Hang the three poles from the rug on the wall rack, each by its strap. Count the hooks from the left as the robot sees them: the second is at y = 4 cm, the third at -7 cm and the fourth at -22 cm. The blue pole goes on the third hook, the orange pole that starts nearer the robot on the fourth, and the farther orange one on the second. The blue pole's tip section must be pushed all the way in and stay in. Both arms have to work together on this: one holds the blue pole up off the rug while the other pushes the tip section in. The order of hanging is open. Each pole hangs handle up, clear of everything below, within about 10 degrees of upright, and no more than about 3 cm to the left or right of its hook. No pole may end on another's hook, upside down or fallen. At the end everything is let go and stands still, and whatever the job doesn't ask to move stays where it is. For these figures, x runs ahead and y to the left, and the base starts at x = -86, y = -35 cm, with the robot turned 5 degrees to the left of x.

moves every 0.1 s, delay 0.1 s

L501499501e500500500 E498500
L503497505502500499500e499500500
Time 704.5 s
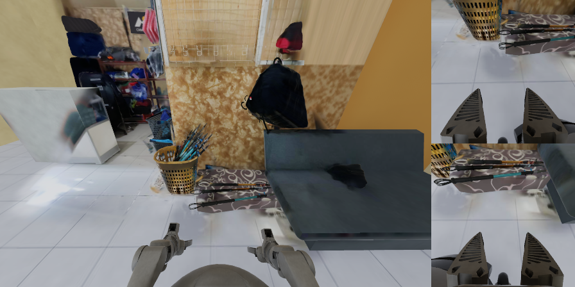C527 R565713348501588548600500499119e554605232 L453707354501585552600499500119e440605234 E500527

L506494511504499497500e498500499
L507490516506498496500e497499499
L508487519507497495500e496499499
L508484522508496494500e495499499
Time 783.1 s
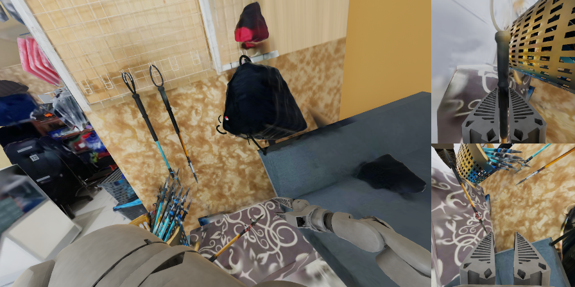C522 R535652372456548576515420558059e565611223 L401723347482579559458440568025e405588245 E535527

L375411443513493511490e490435432
L377390443513496514490e496428438
L431433462507499509490e500455464
L441426465506500510490e504454471
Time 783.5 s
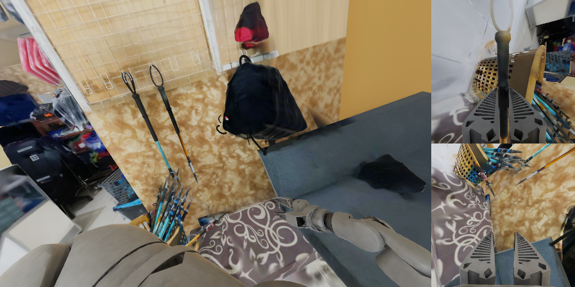C522 R535652372456548576515420558059e565611223 L352686329465562571464422551025e402564219 E535527

L427386467509502515490e507438466
L425365462508504519490e512428467
L451379468506506517490e515435475
L469398477504506514490e515446483
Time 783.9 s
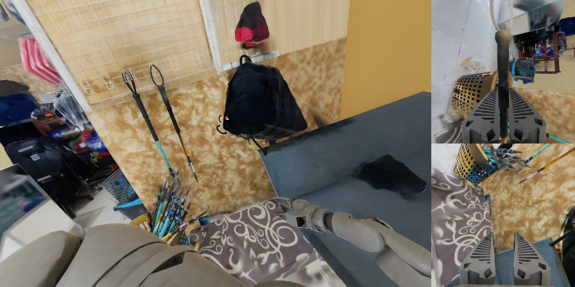C522 R535652372456548576515420558059e565611223 L326640318457544579484410541025e404542208 E535527

L483424485501505510490e513459489
L493455491500503506490e509475494
L499482495e504490498
L500496498
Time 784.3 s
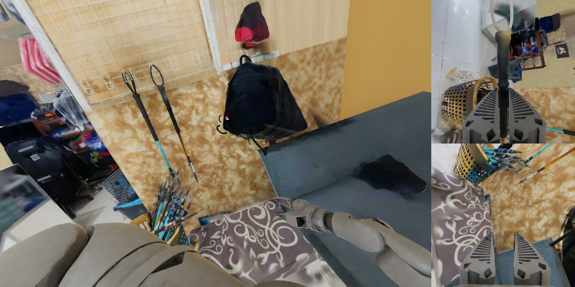C522 R535652372456548576515420558059e565611223 L319613313457536582498408540025e409528204 E535527

hold
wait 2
L497493505500502502490e497498502
L490478518498506509490e490493508
L483459538495512518490e481487516
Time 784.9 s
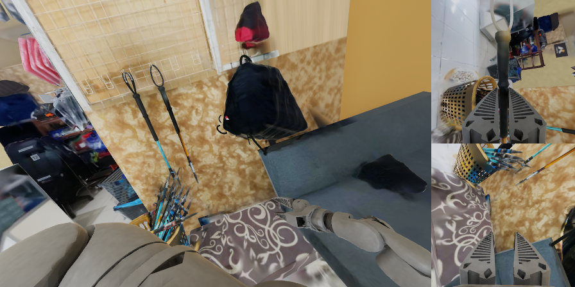C522 R535652372456548576515420558059e565611223 L318610314458535583502408540025e407526205 E535527

L479439559493517526490e474481525
L484422579492521532490e469476534
L496409596493524537490e468473541
L513400609496525539490e469472548
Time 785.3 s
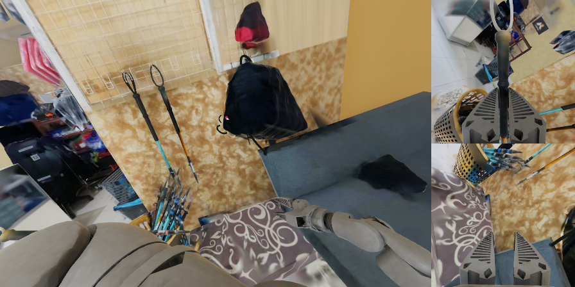C522 R535652372456548576515420558059e565611223 L311582341467528590548423542024e398518216 E535527

L533397616498526540490e472473553
L553398616500526539490e477476555
L568404608503524535490e482479555
L576415596505522531490e487483552
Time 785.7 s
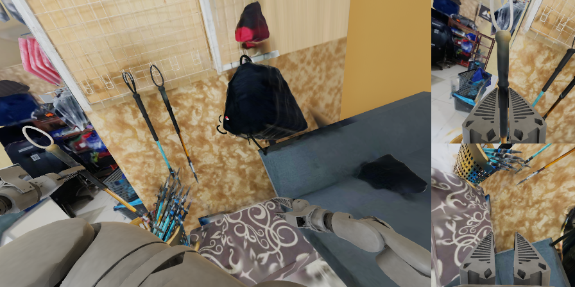C522 R535652372456548576515420558059e565611223 L326537386489516598593466516024e387508235 E535527

L577428580506519526490e491487548
L569442562506515520490e495490540
L554459543505511515490e497494530
L533477525503507509490e499497518
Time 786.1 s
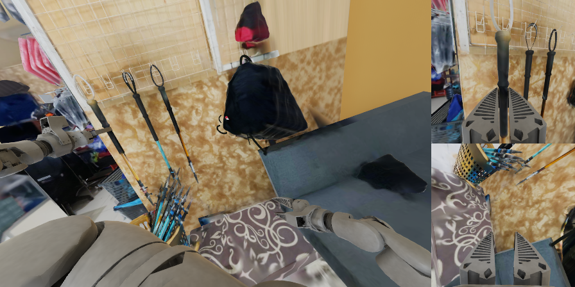C522 R535652372456548576515420558059e565611223 L354508415509507599600501490024e384503252 E535527

L513491510502503503490e500499508
L502498503
hold
hold
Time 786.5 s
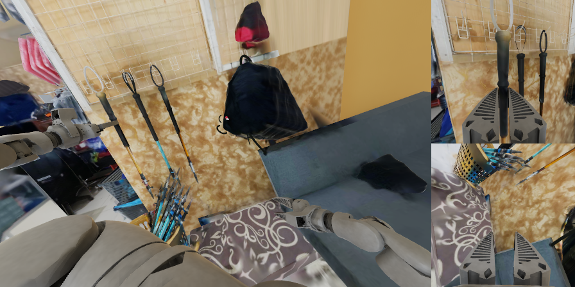C522 R535652372456548576515420558059e565611223 L360505419514506599599506486024e383502256 E535527

hold
hold
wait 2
L499499506
L498498512
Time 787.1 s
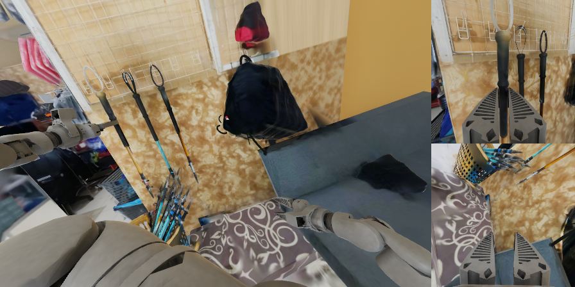C522 R535652372456548576515420558059e565611223 L360505420513506599599506486024e383502257 E535527

L497497514
L498497515
L498497515500500499490e498506515
L498498515e497508515
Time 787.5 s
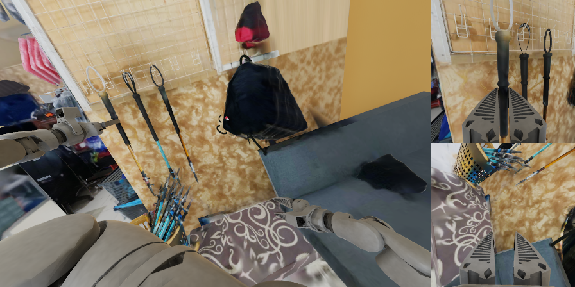C522 R535652372456548576515420558059e565611223 L359504425513505599599506487024e383502262 E535527

L498499514
L499499509
L499502510
L498502512500500499490
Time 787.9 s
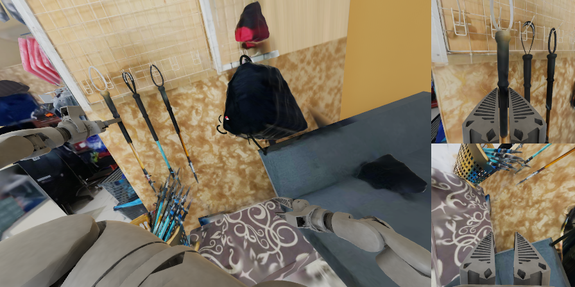C522 R535652372456548576515420558059e565611223 L358503430513505599599505487024e383504268 E535527

L499502514e499508515
L499502515e499509515
L499502514
L499502513501500498490
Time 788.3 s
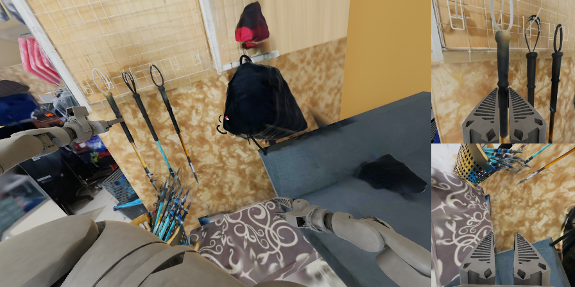C522 R535652372456548576515420558059e565611223 L357504436513505599599504487024e383505273 E535527

L499502511
L501504507
L502506503
L501507502500500499490
